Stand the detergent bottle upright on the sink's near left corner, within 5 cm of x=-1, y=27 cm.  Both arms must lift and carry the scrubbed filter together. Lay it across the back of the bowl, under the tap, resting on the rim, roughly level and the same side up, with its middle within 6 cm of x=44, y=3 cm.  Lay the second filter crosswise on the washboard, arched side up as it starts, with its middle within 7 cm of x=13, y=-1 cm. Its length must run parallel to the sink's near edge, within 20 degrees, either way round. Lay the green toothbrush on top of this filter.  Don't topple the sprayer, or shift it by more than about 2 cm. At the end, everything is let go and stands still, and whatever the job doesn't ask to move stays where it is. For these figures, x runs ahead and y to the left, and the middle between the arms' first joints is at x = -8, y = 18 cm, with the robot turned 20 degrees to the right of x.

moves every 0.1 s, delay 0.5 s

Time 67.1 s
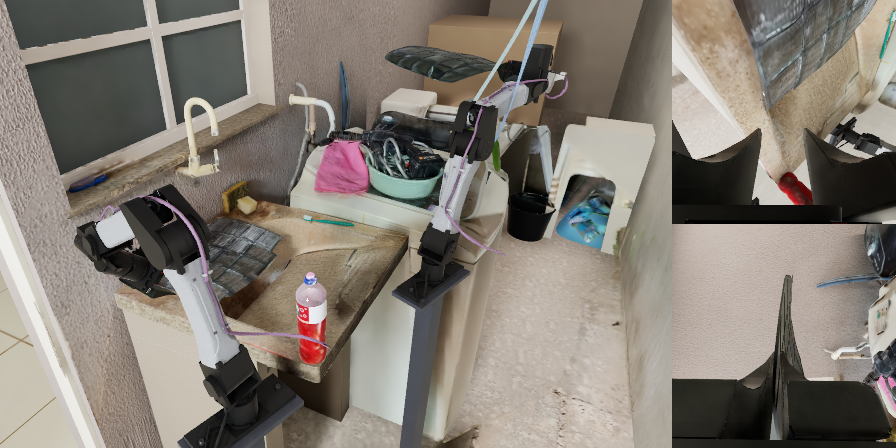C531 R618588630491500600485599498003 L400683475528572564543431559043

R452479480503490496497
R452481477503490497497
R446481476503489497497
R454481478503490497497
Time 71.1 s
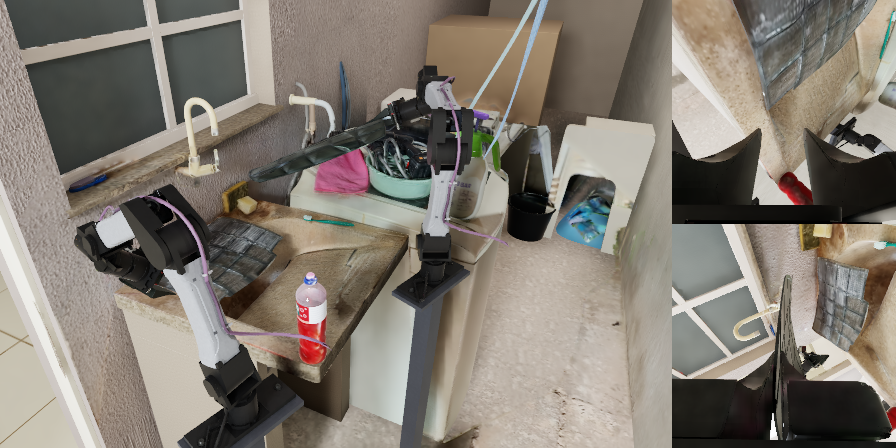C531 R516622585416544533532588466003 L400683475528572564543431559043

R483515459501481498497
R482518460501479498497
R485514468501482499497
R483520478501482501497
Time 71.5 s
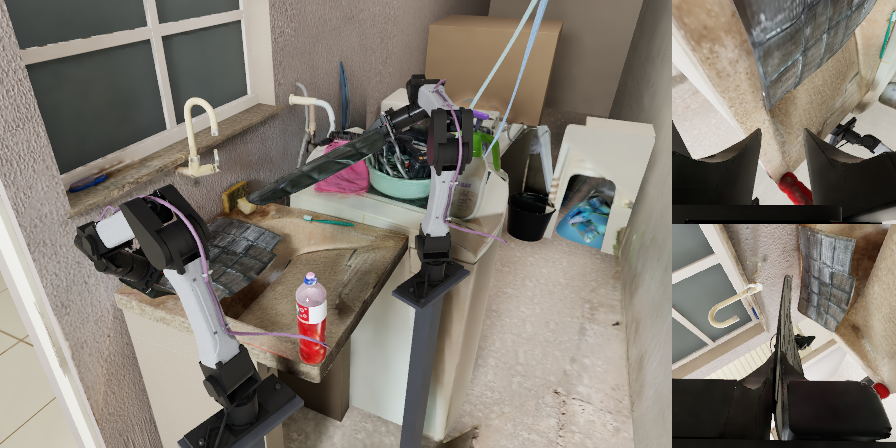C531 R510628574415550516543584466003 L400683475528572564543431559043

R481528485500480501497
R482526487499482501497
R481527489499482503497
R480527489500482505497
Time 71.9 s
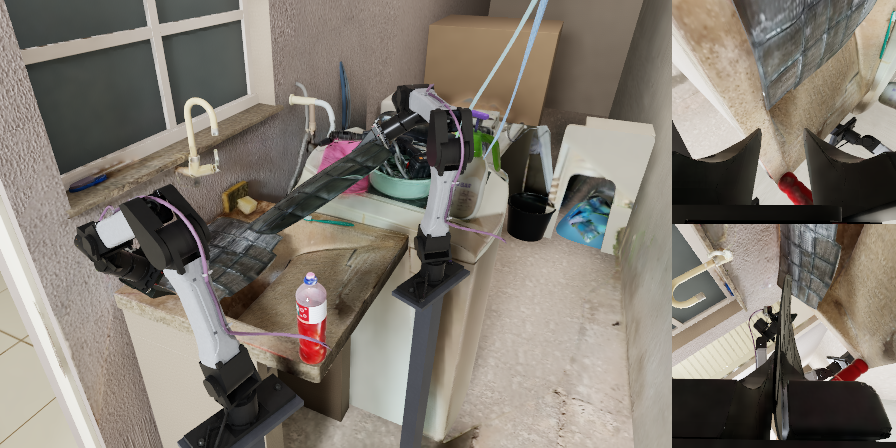C531 R505635562416554499553580472003 L400683475528572564543431559043

R479528490500482505497
R478530489499482506497
R478530488499482507497
R477530486499482508497
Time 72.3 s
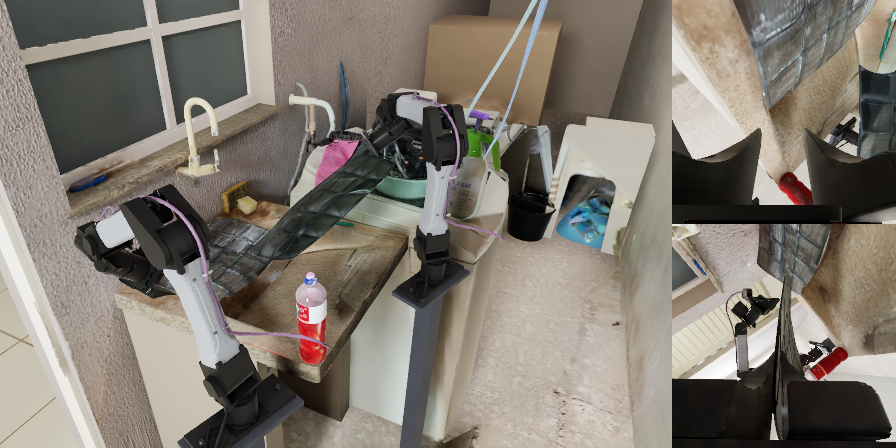C531 R500644558419557483559579481003 L400683475528572564543431559043

R478532487498483508497
R478532488498485508497
R479530490498487508497
R484519491498491508497
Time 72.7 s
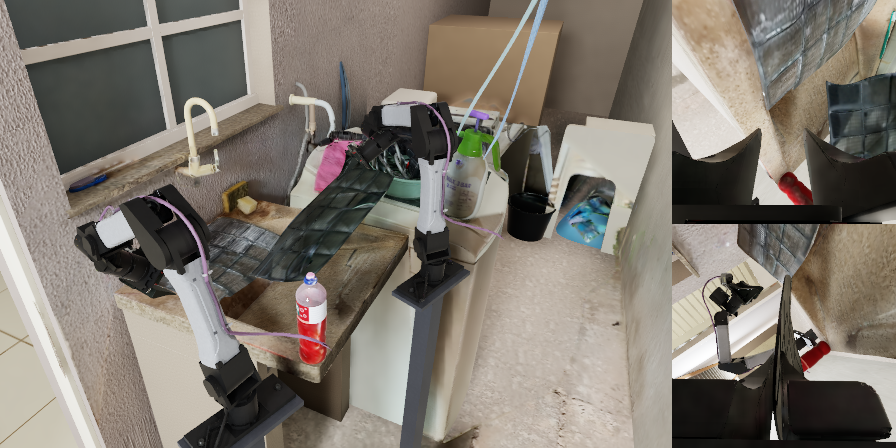C531 R494655557424556468562578491003 L400683475528572564543431559043

R486514493498493507497
R486511495498495507497
R486512495498495506497
R487509495497496506497
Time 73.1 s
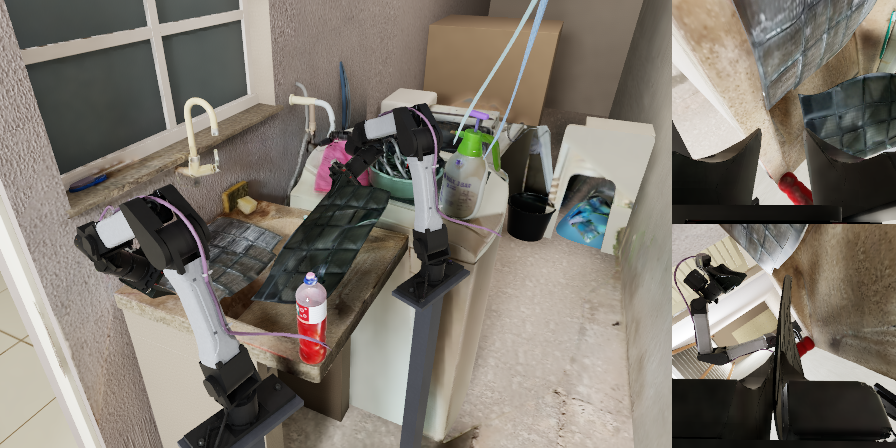C531 R488669554429554455560580500003 L400683475528572564543431559043

R488504496498497506497
R489501497498498506497
R490499496498498506497
R490499496498498505497
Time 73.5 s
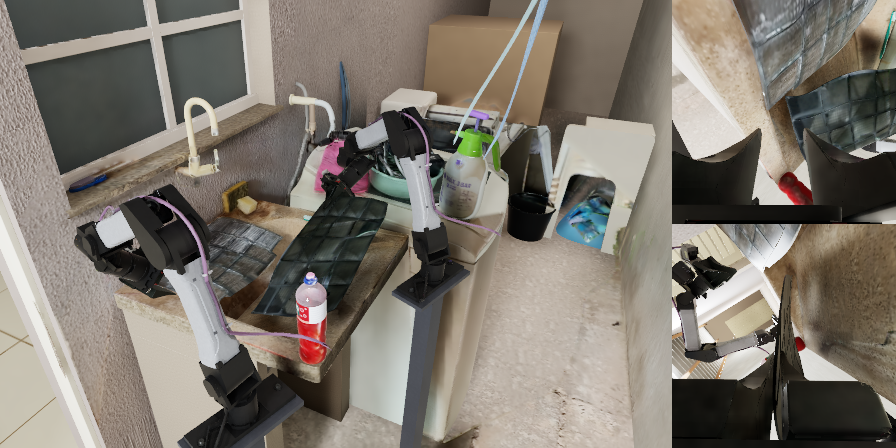C531 R484677554431552449558581504003 L400683475528572564543431559043

R490500496498498505497
R490500497498498505497
R490498497498498505497
R491495498498499505497
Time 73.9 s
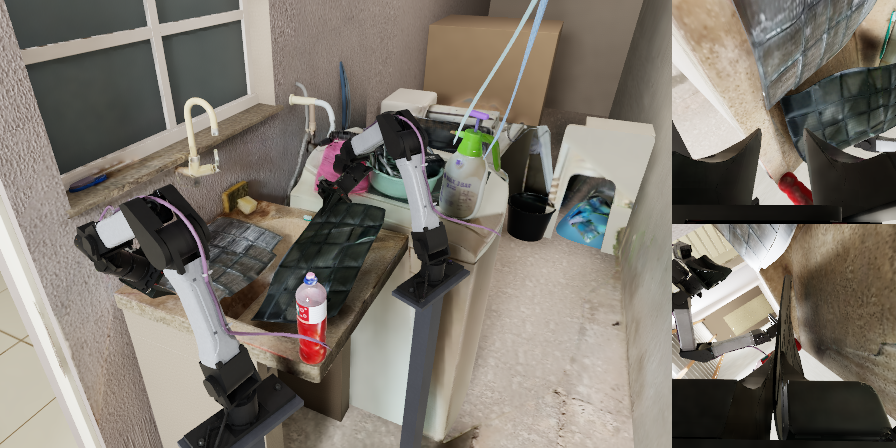C531 R483681553432551447558582505003 L400683475528572564543431559043

R491492498499499506497
R492491499499499506497
R492491499499499506497
R492491499499499506497
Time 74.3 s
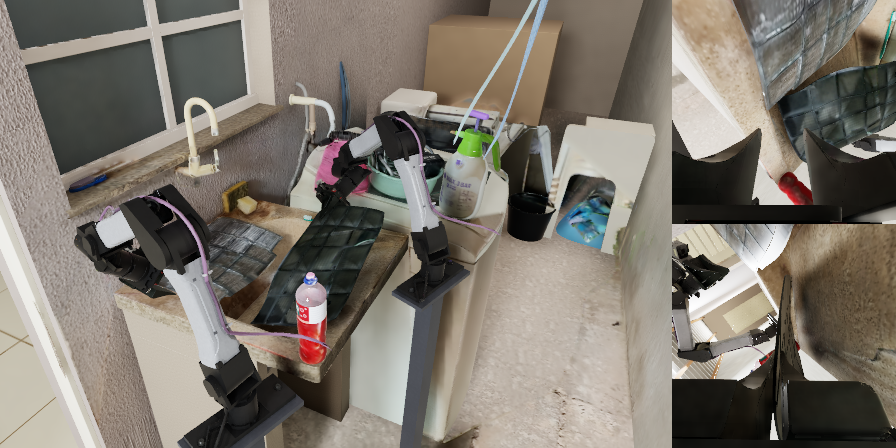C531 R482684553433551446557582505003 L400683475528572564543431559043

R493492499499499504497
R496494499
R498497499
hold
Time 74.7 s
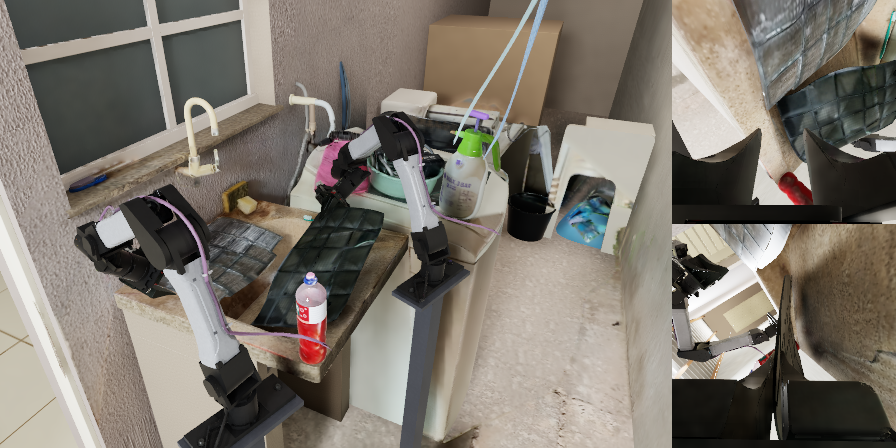C531 R482685553433550445557582505003 L400683475528572564543431559043

hold
hold
hold
R501502499502499499517
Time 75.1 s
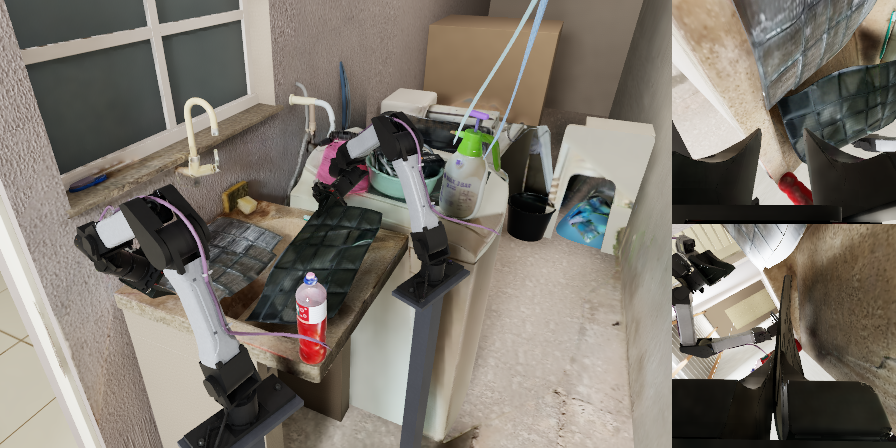C531 R480682553431547445553584505003 L400683475528572564543431559043

R501504499504498499517
R501509499508495499531
R502513498513491498519
R503521498518488497528
R505527498522485496518
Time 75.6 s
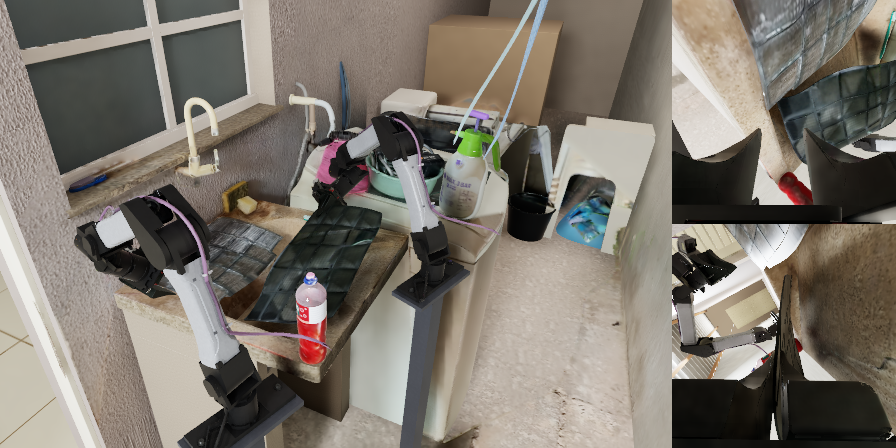C531 R479682553431546445553585505004 L400683475528572564543431559043

R507534497524484495523
R509538498525484495513
R511541496525484495518
R516543493524484493511
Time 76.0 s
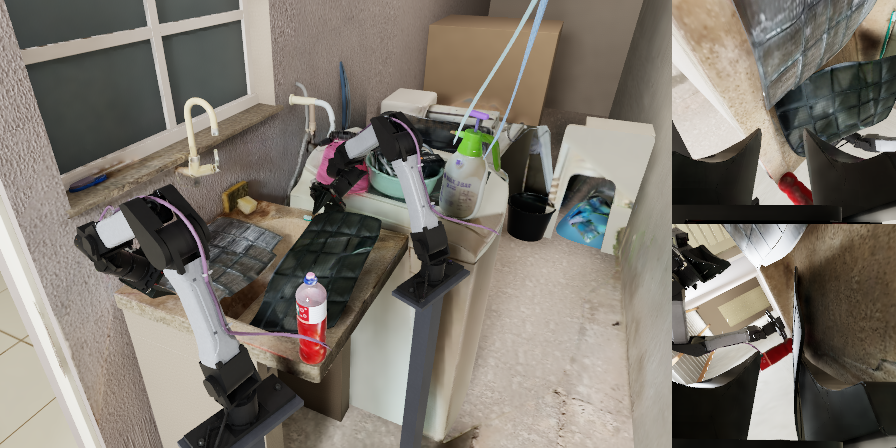C531 R479683551433549444552585512041 L400683475528572564543431559043

R518538493522485493508
R519531495521486494500
R519517502518489496500
R519505506516491497500
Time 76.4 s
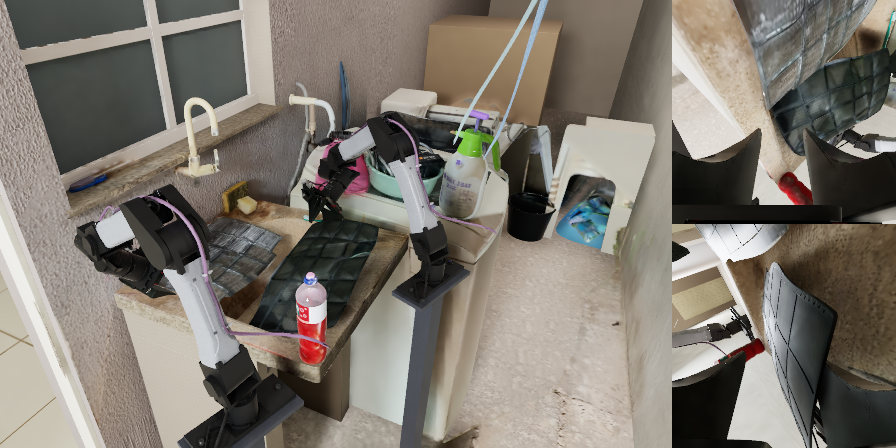C531 R479691550442561446549579537069 L400683475528572564543431559043

R516491515516492497488
R516483522515493496488
R512481533518492495482
R506480543523491495489
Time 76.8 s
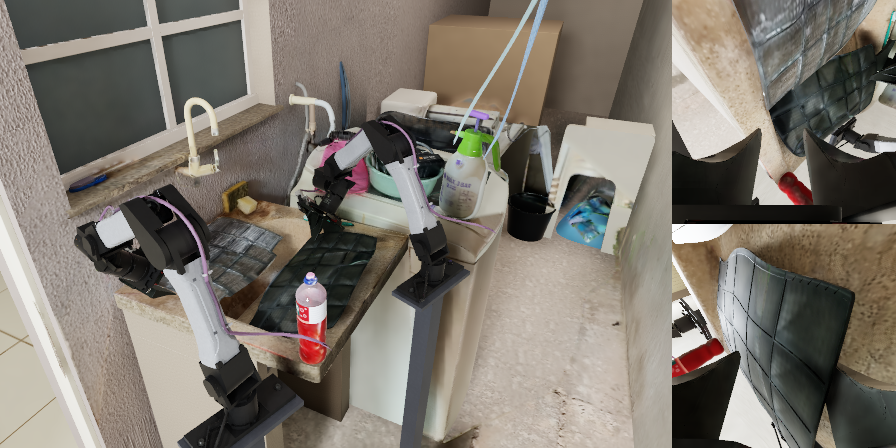C531 R481702547452571449545570555079 L400683475528572564543431559043

R505482550526489493483
R507486552527489490489
R508491553527488487483
R511496551525488485489
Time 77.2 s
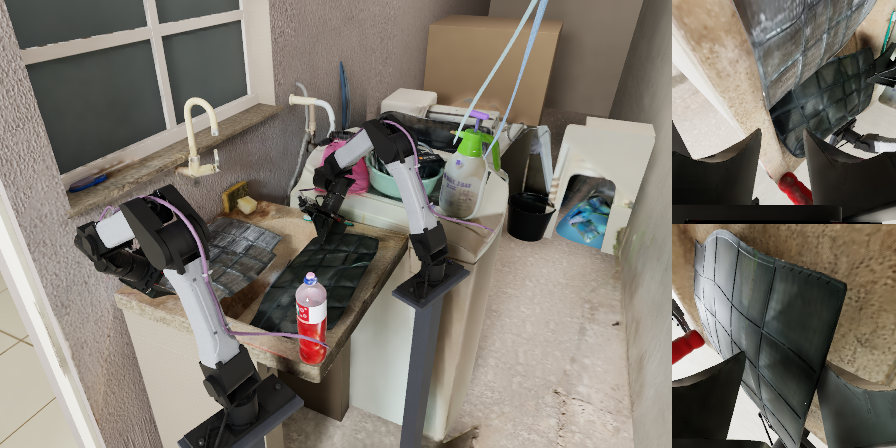C531 R486703547460578451544563564068 L400683475528572564543431559043

R512502537519491487494
R511501535518491488490
R510498533517492488490
R508497534517492489494
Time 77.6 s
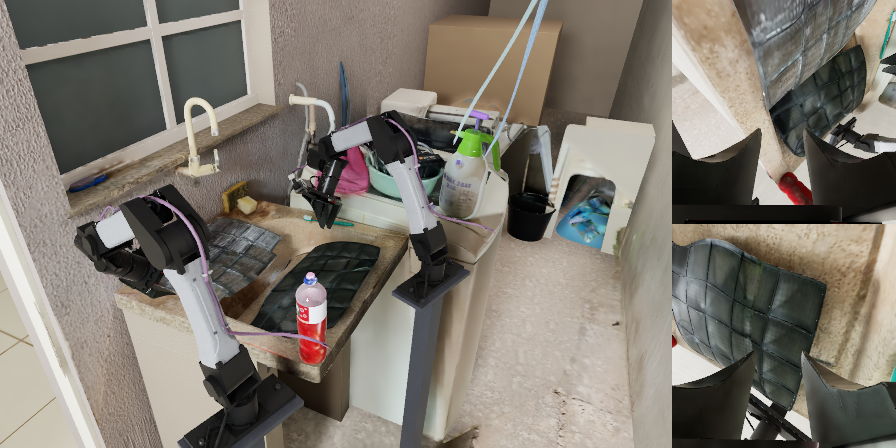C531 R485694561467588466538545581044 L400683475528572564543431559043

R509499526514494491500
R509499523512495491500
R509499521511495491500
R507499522511495492500
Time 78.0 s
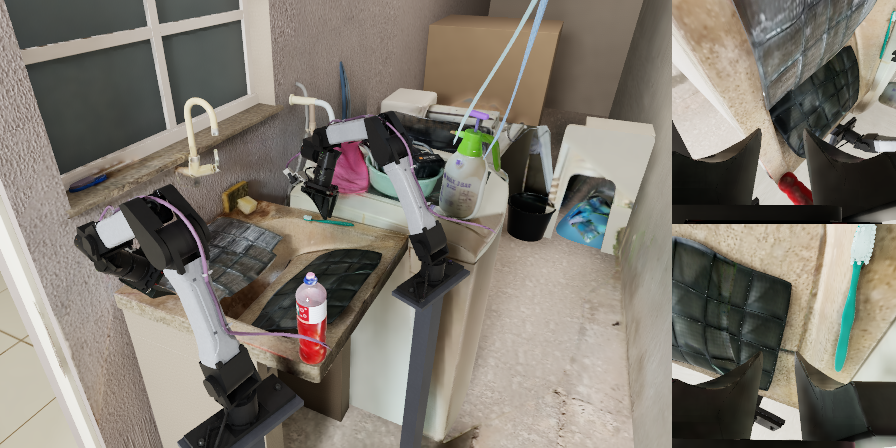C531 R485693570477595478534529589032 L400683475528572564543431559043

R507499520510496492500
R507499519509496493500
R508499515508497493500
R508499515508497494500
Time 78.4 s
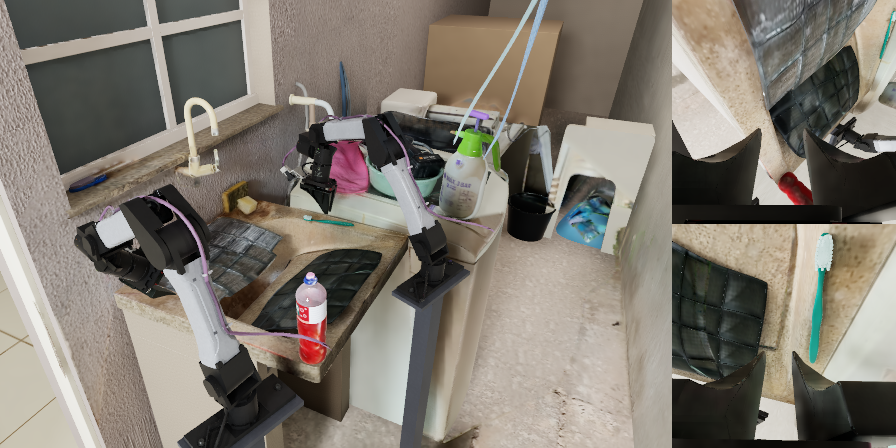C531 R486691577483598487530517594026 L400683475528572564543431559043

R507499515508497493500
R506499515508497494500
R506500513507498494500
R507500510506499495500
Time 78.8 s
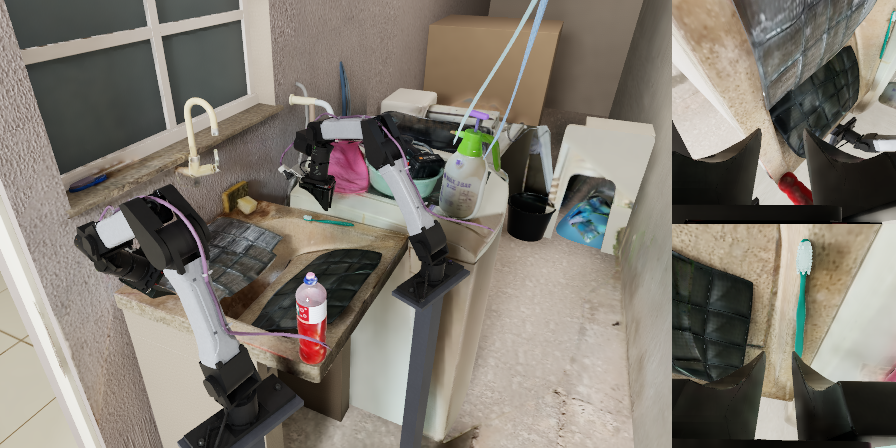C531 R486690581487599493527510596026 L400683475528572564543431559043

R507500509505499496500
R506501508504499496500
R507500508504500496500
R506500508504500496500
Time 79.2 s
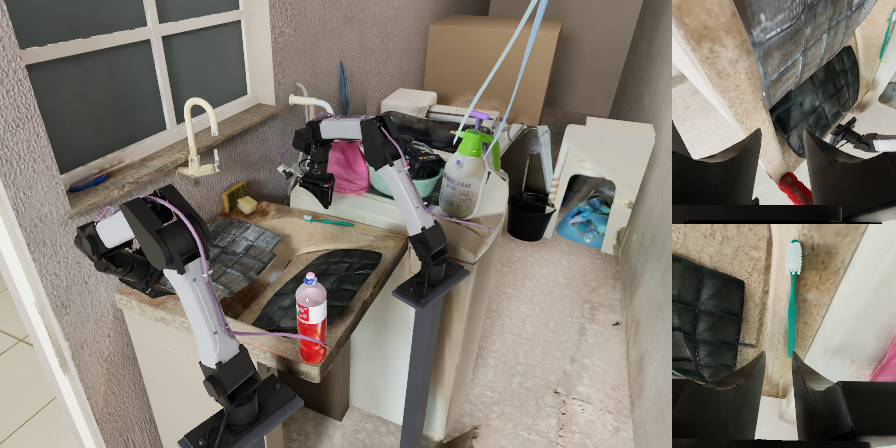C531 R486690584490599497525505597026 L400683475528572564543431559043

R505500507504500497500
R504501505502500498500
R503501503
R502501501
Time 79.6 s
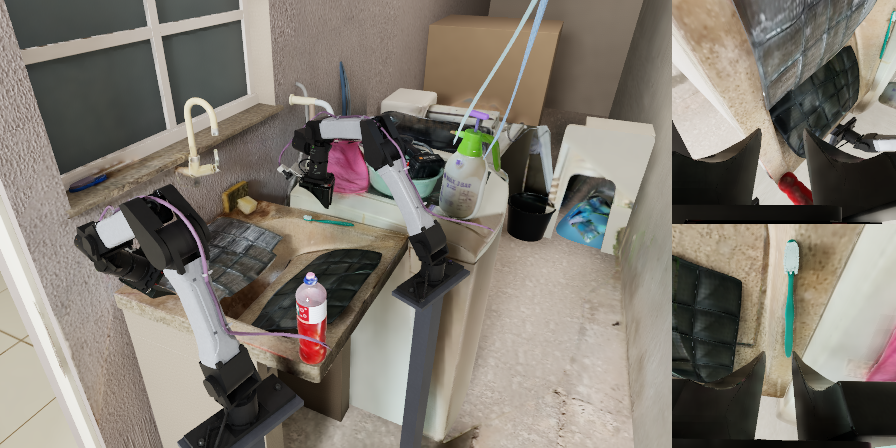C531 R486690584490600498524504597026 L400683475528572564543431559043

hold
hold
hold
R500503500
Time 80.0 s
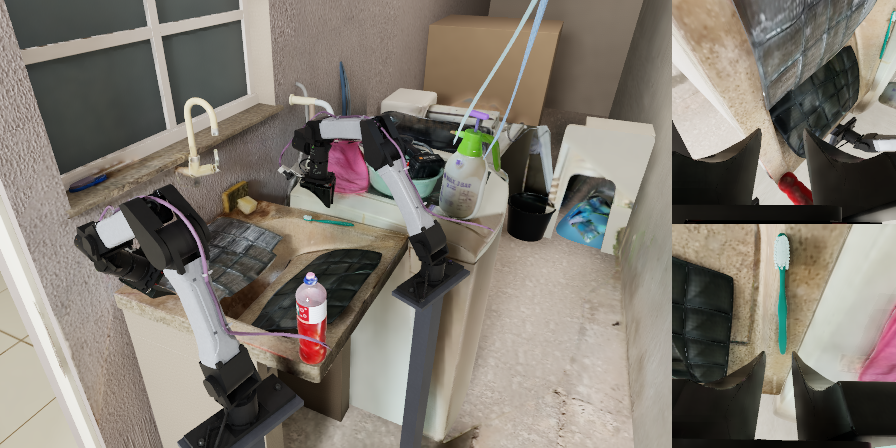C531 R487690586493600501524501597026 L400683475528572564543431559043

R500507500
R501515499500499500500
R502524499
R506530495498499498500
R507528495498500498500
R507523494498500497500
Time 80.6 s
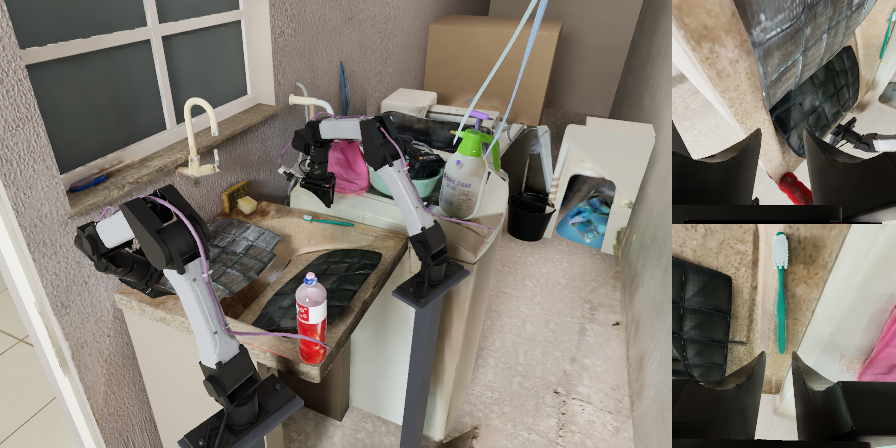C531 R487690586494600501524500597026 L400683475528572564543431559043

R507520495498500497500
R506519496
R505516496
R506516495
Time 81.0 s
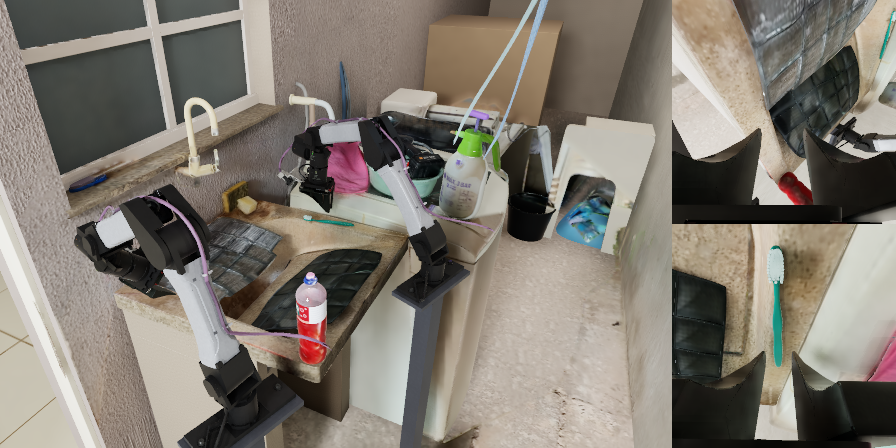C531 R486696587492600503523499597026 L400683475528572564543431559043

R505515495
R505515495
R505515495
R506516495
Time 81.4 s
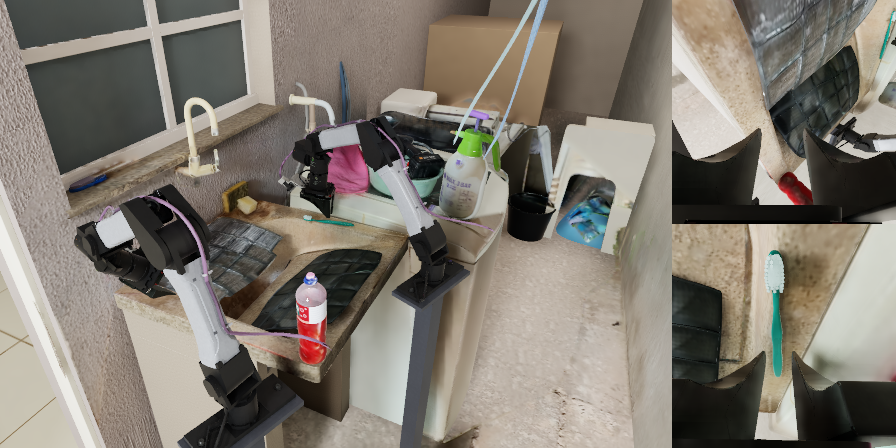C531 R487700587493600503523499597026 L400683475528572564543431559043

R506514495
R506513494
R505510495
R505509495
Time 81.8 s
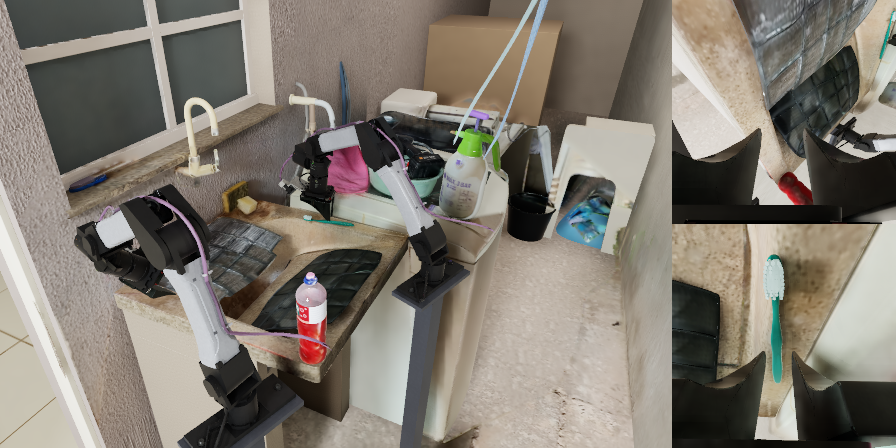C531 R487702587493600503522499597026 L400683475528572564542431559043

R505508495498500499494
R505508495498500499494
R505508495498500499487
R505507496499500499488
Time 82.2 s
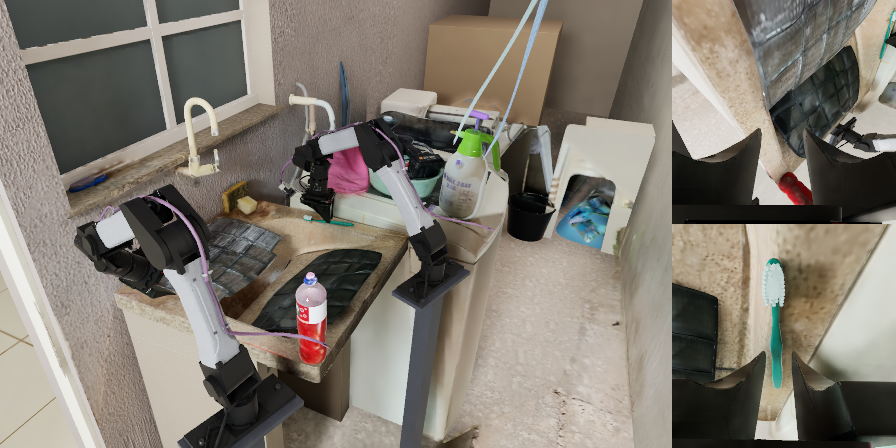C531 R487704587493600503522499597026 L400683475528572564542431559043

R504505497499500499490
R503503498499500499493
R503503498499500499495
R503503498499500499495
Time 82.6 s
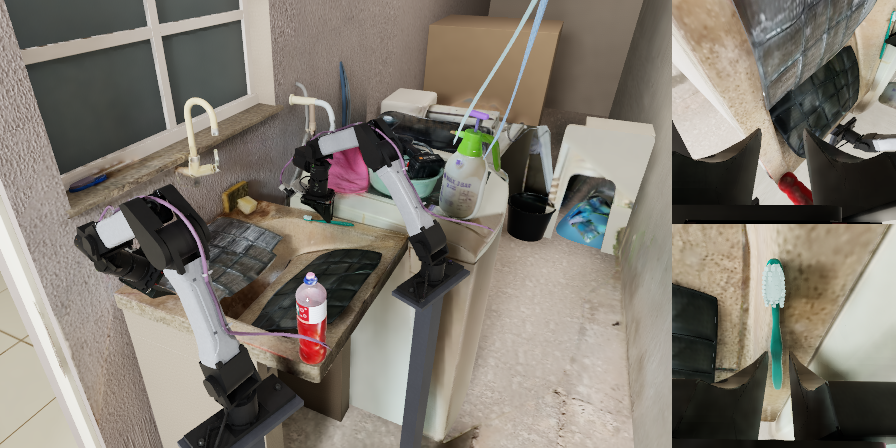C531 R487705587493600502522499597021 L400683475528572564542431559043

R503503498499500499504
R503503498
R503503498
R503503498
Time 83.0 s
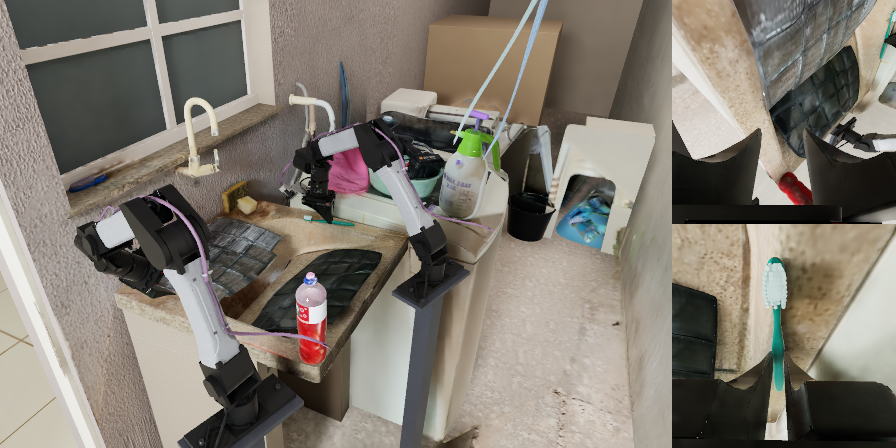C531 R488706586494600502522499597011 L400683475528572564542431559043

R503503498
R503503498
R503503498
R503503498
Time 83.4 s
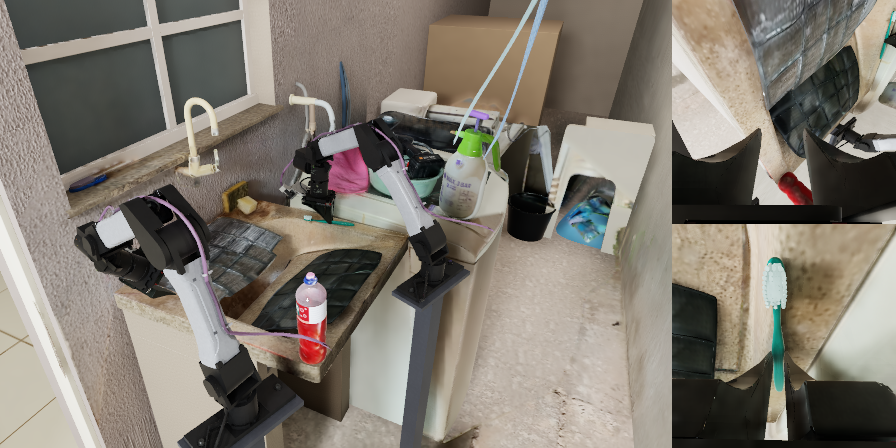C531 R488706586494600502522499597011 L400683475528572564542431559043

R502499497
R502495497
R501487494
R499479491
R497473480501502499500
R493468474502503500500
R492469463502505499500
R492471459503507499500
R494477458502508498500
R496480458502509497500
R496482458501510497500
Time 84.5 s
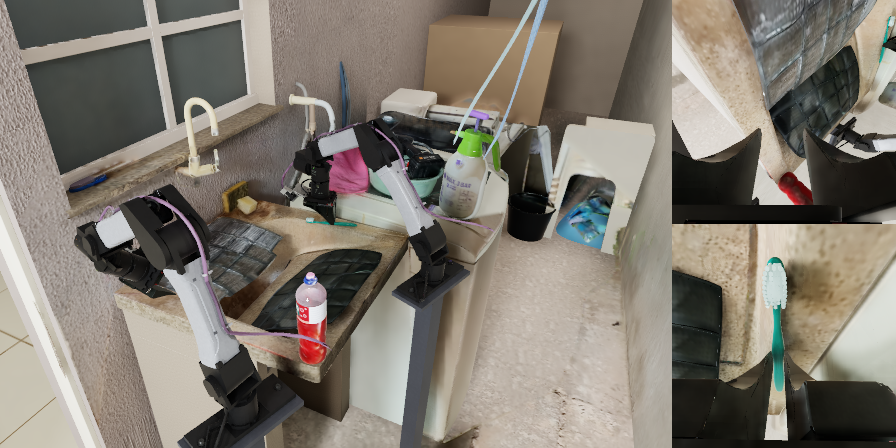C531 R490706584498600499522502597011 L400683475528572564542431559043

R497482457502510497500
R496482471502509499500
R496482470502508499500
R496483467502509499500
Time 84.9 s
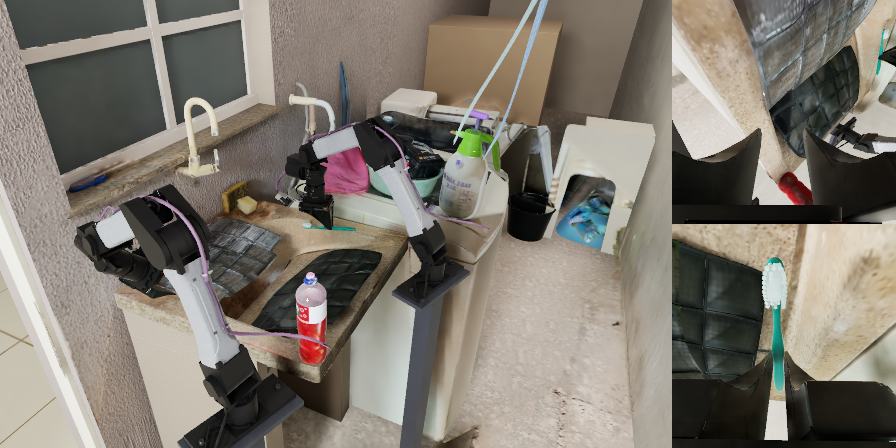C531 R489702568503600497524503597011 L400683475528572564542431559043

R497484459502509498500
R495483469502507500500
R495484468502508500500
R495484465501509499500
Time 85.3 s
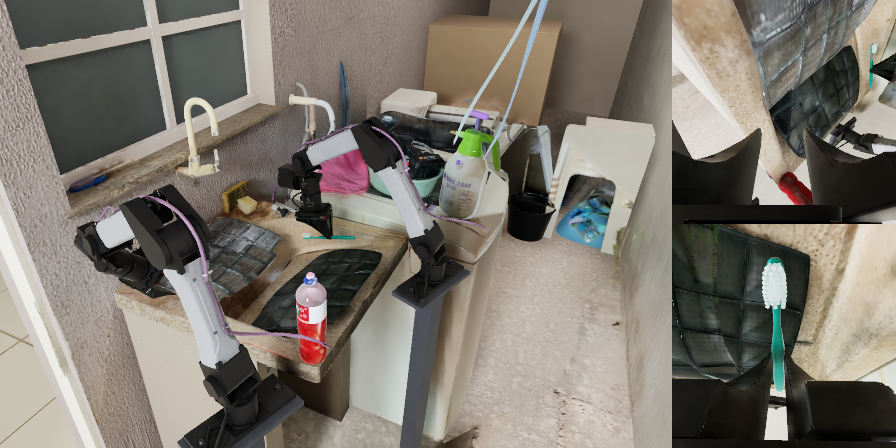C531 R489702555510599494529502596011 L400683475528572564542431559043

R496485458500509498500
R494485468501507500500
R495487467500508501500
R495489463500508501500
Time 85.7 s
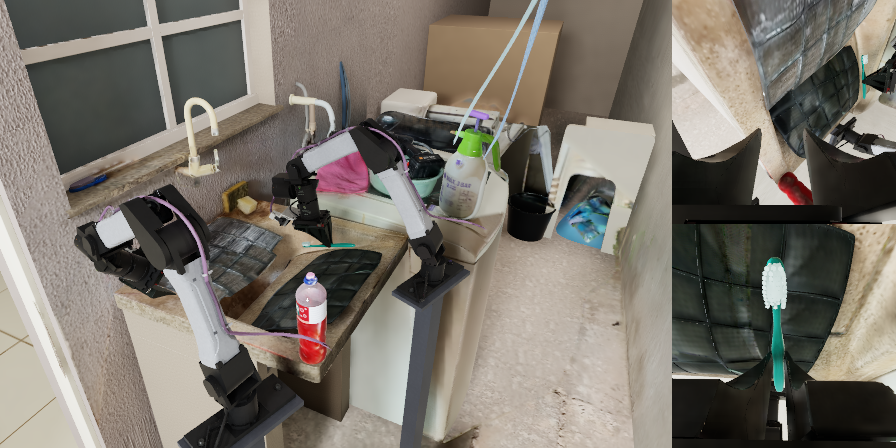C531 R489702544516599493533501594011 L400683475528572564542431559043

R495490463500508501500
R493493461500507502500
R493495466500507503500
R493496471500506504500
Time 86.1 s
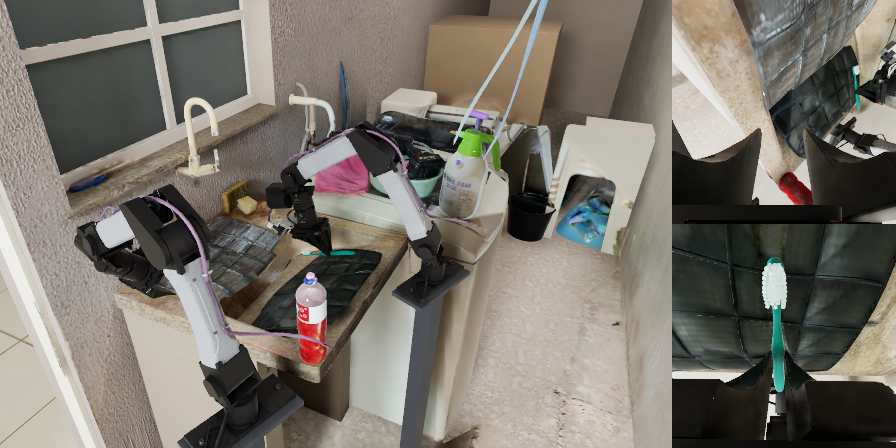C531 R490702534521598493537499593011 L400683475528572564542431559043

R492493480500505505500
R493494484500504505500
R492495486500504505500
R493495486500503505500
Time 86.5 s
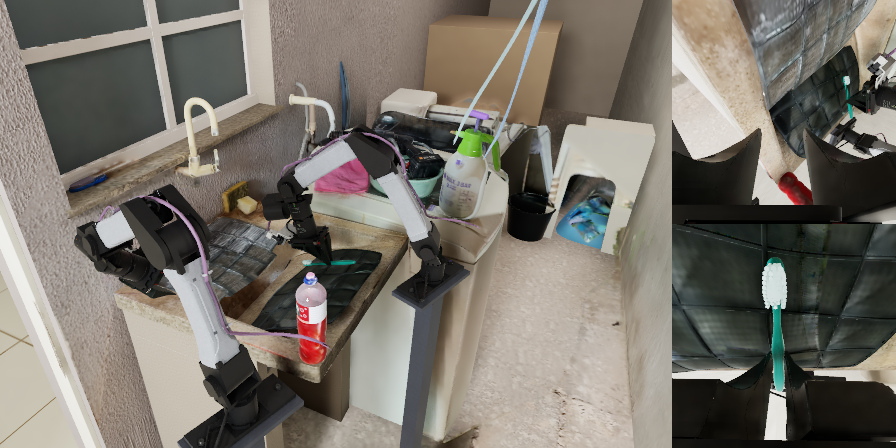C531 R490703523525596492540497592011 L400683475528572564542431559043

R492495486500503505500
R493494489500503504500
R493494491499502504500
R493496492499502504500
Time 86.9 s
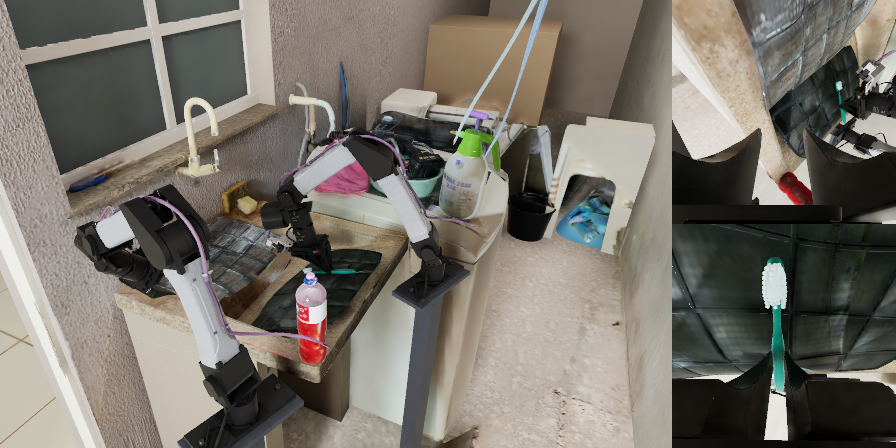C531 R491706517526596491543497590011 L400683475528572564542431559043

R493498491499502504500
R494498492500502503500
R495497493500502503500
R495497493499502503500
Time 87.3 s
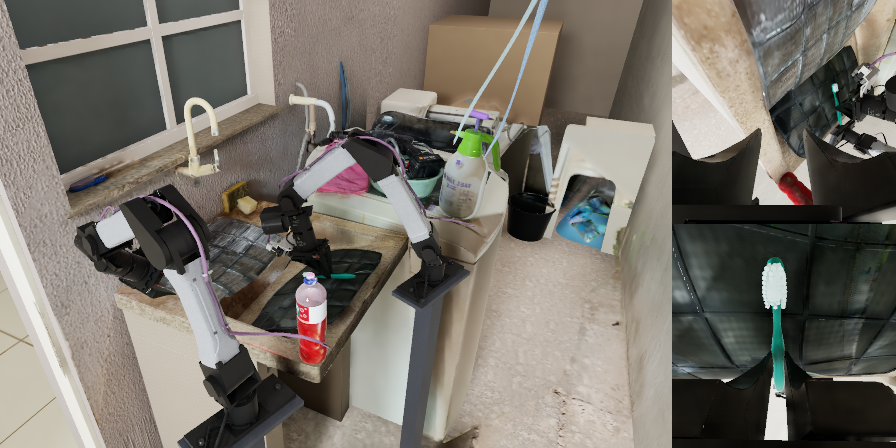C531 R491707514525596492543497590011 L400683475528572564542431559043

R495497493499502503500
R495497493499502503500
R495497493499502503500
R495497493499502503500
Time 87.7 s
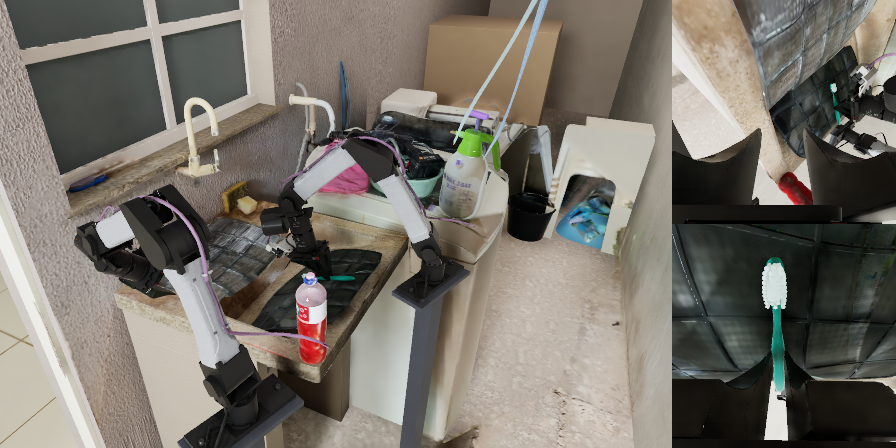C531 R490708513524597491544497590011 L400683475528572564542431559043

R495497493499502503500
R495497493499502503500
R495497493499502503500
R495496493499502502514
R495495493
R495494494500501502508
R497493498
R496491499
R496488498
R497480500501501503500
R498472501501501503500
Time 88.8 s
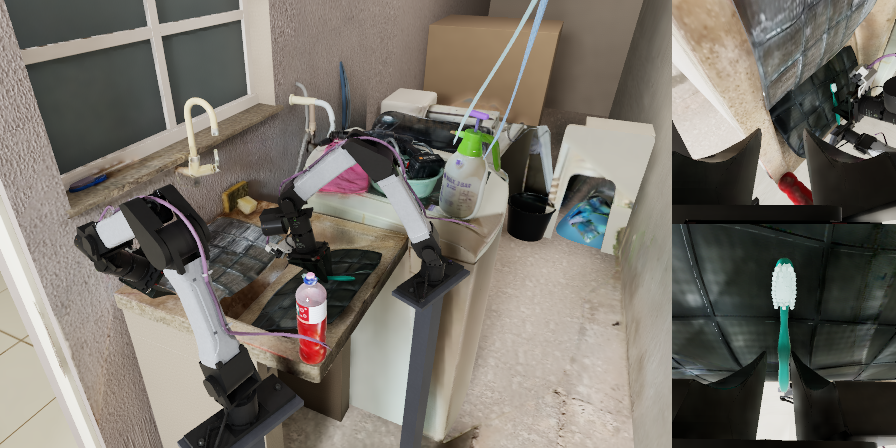C531 R490709512523597490544499590024 L400683475528572564542431559043

R501461509503502506500
R501454517505502511500
R507448528507502515500
R518448537508503515500
R525450542509502514500
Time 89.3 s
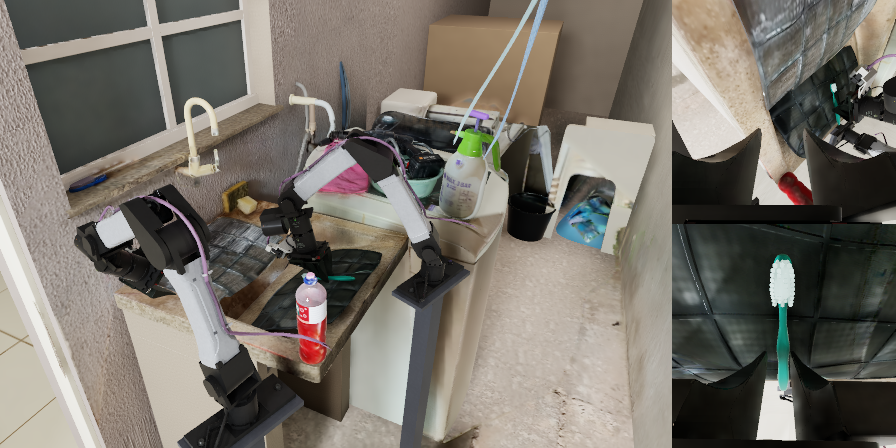C531 R491708512525596490544498590023 L400683475528572564542431559043

R528452543510501513500
R529453544511500513500
R530453544511500513500
R528457540510500512500
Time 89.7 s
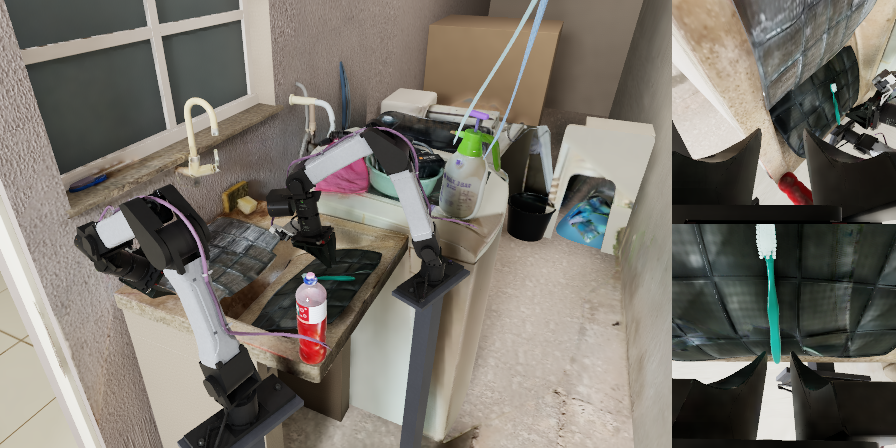C531 R493696516515599492547500588023 L400683475528572564542431559043

R526461535509499510500
R519470526507498507500
R513475519506497506500
R506480512505497505500
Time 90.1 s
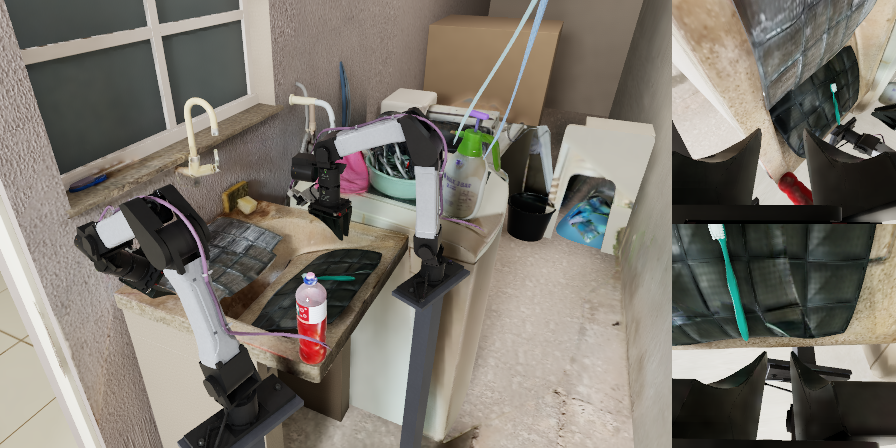C531 R500681529499600499552501585023 L400683475528572564542431559043

R502482508505498505500
R499484506504499504500
R500485505504499504500
R499485505503500503500
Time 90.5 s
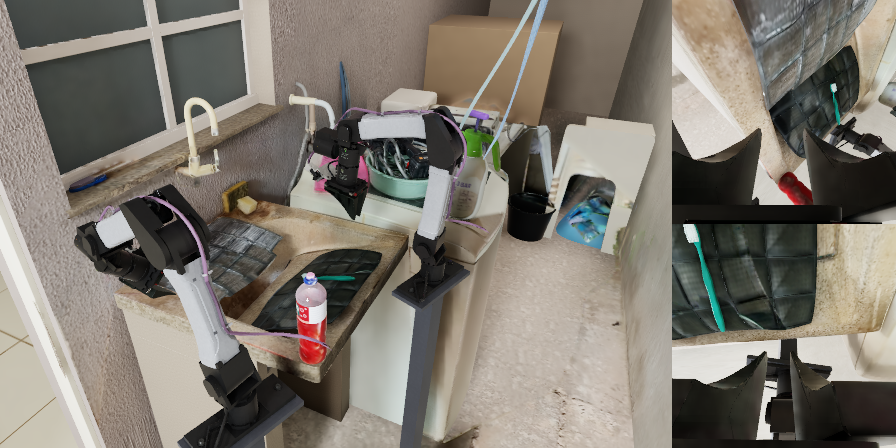C531 R508673539490599505554501584023 L400683475528572564542431559043

R500485504503500503500
R498487505503500504500
R499492503503500503500
R500496502
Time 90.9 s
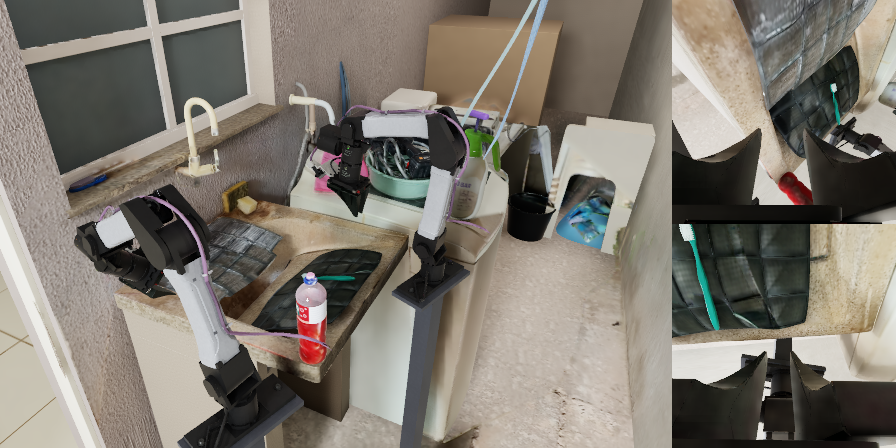C531 R509672541489599506553500585023 L400683475528572564542431559043

hold
hold
hold
hold
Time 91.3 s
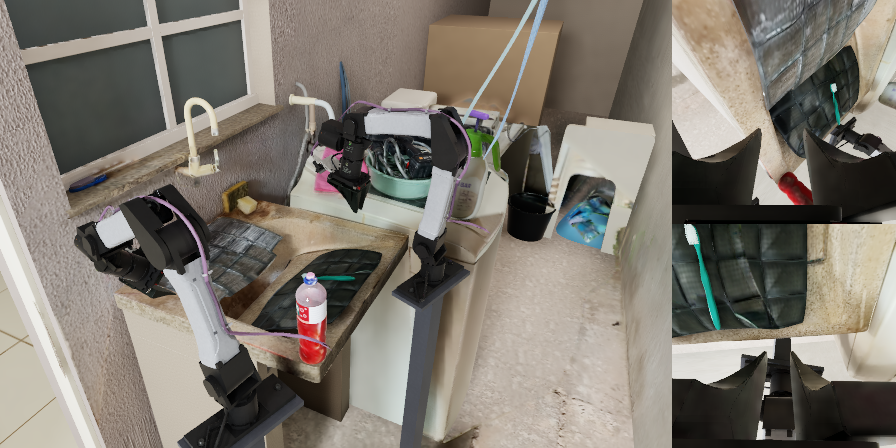C531 R509668542486599508553500585023 L400683475528572564542431559043

hold
hold
hold
hold
